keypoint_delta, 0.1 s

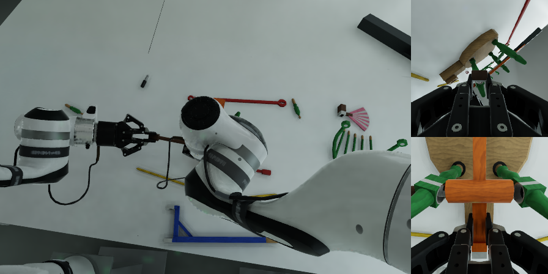R 8 664 254, 3 99 13, 98 -1 -21, 17. L -169 652 328, 91 39 12, 16 -62 77, 22. Camera 756, 1 89 45, 100 -1 0

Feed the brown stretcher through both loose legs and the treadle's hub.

R500500500516500496483500503 L511499498497515483503489517
